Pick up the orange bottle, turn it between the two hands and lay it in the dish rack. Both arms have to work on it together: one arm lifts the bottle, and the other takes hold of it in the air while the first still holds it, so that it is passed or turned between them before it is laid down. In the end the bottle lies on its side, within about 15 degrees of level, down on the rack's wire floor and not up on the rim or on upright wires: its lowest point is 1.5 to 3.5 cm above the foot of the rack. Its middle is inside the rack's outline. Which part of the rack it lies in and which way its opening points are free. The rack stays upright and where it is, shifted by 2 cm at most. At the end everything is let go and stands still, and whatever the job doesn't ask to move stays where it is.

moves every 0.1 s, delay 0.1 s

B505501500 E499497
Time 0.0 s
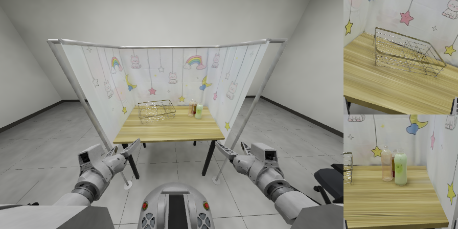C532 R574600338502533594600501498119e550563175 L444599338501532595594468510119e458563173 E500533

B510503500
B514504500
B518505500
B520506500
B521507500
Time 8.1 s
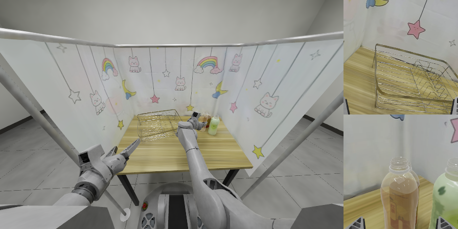C532 R565626419557539572578500438080e526587272 L445599336501532595594468510119e460563171 E500533

R504494507501504499500
R501496504
R501498502
hold
hold
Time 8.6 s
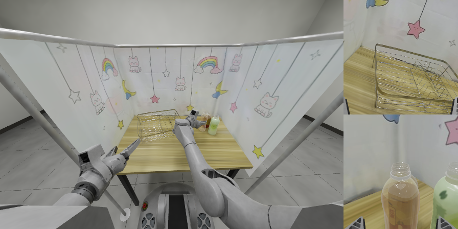C532 R565625421560538571576500435080e527585277 L445599336501532595594468510119e460563171 E500533

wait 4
R507504507
R513508515
R520510525
R524511531501500501500
R523508528
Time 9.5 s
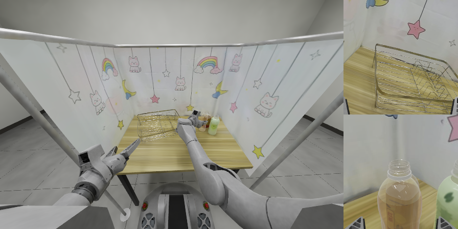C532 R573630429560539570576500435080e531583284 L445599336501532595594468510119e460563171 E500533

R519505524
R512504517501500499495
R509502512500500499495
R504500507500500500492
R501498504501500500492e506501503
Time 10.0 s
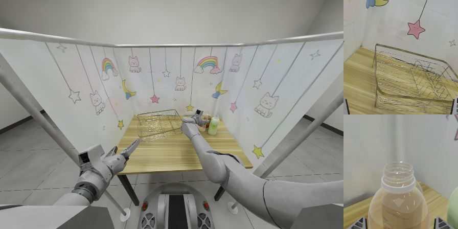C532 R579632436560538570576500435075e535579293 L445599336501532595594468510119e460563171 E500533

R499499502501500500492e505503501
R502498501500500499492
R500498501500500500492
R498498501500499500492
R499499501500500500495
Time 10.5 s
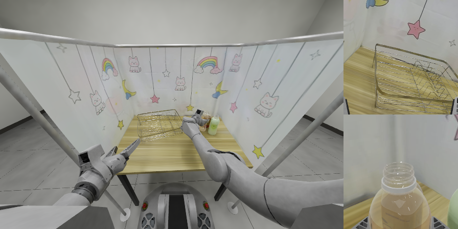C532 R579632436560538570576501434065e536579294 L445599336501532595594468510119e460563171 E500533

R499502500500500500495
R500500500500500500506
hold
hold
R499503499
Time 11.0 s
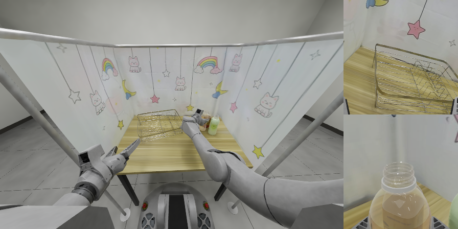C532 R579631437560538570576501435065e536579294 L445599336501532595594468510119e460563171 E500533

R499503499
R500502499
hold
hold
hold
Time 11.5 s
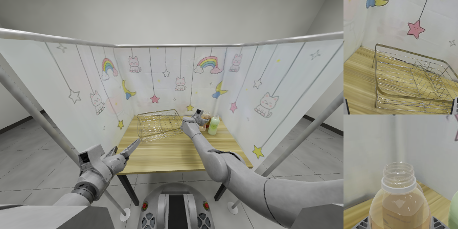C532 R579632436560538570576501435065e536580293 L445599336501532595594468510119e458564172 E500533

hold
R497490499 L507500505500502501500
R494481496 L514499509501505503500
R486468492 L526498516502509506500e461517509
R481460487 L534498520503511507500e453523515
R480461486502494506500 L543496524504514508500
R481469486503489513500 L544496526504516510500
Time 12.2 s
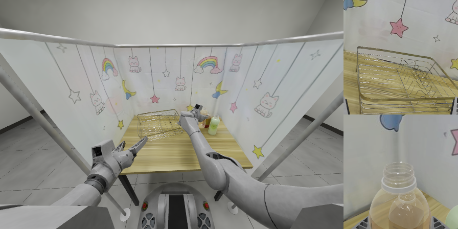C532 R572616433557539572577504437065e533583287 L458598344511529595597476496119e446572178 E500533

R483478483503486518500 L543496527504517511500
R485480482503486518500 L542495527505517511500
R486482480504486518500 L540496525505516510500
R484483480504486518500e513515484 L537497524505516510500
R483486478504486518500e515514487 L534498522505516511500
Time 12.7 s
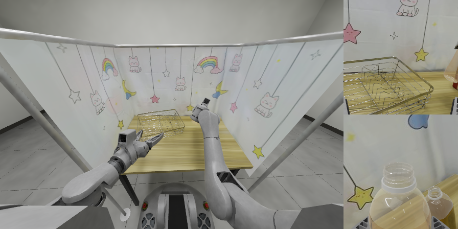C532 R560605425521547586585535460065e534591276 L478596356533526591594494467119e429586197 E500533

R485486478504487516500 L531498521505516511500
R482489476503486517500 L529498520505516511500
R479490476503486518500 L526499519505516511500
R477492474504486518500e517511489 L523500517504516512500
R474494473504486518500e522515486 L520500517504516512500
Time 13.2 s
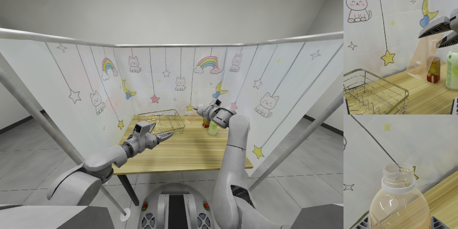C532 R547597413482541590575564485065e539595271 L493596364553527580581513442119e415591220 E500533

R482502470503487516500 L518500516505516511500
R478502469503486517500 L516500515505516511500
R474504467503486517500 L514499512505516511500
R471507467503486518500e528516469 L512499512506515511500
R475510470502488515500e533516465 L509499510505513509500
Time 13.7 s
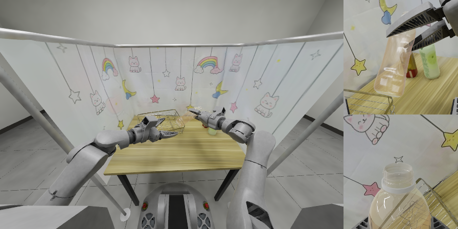C532 R535595399453526584555583506065e546600264 L502597369567532567560529426119e404587239 E500533

R484516474501491511500 L504499509504511508500
R488511481501493509500 L501499507503508506500
R491508486500495507500e520505481 L501499505503506504500
R497504494500498503500e517504486 L500500503502503502500
R502506499 L499500502
